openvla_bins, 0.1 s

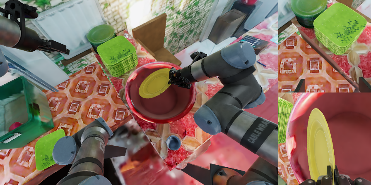R 163 -53 594, -37 16 92, 77 61 20, 7. L -344 -178 501, 17 -4 98, 98 14 -17, 87. Camera 962, -10 -46 -88

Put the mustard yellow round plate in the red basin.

128 130 132 128 128 128 0 128 128 128 128 128 128 254
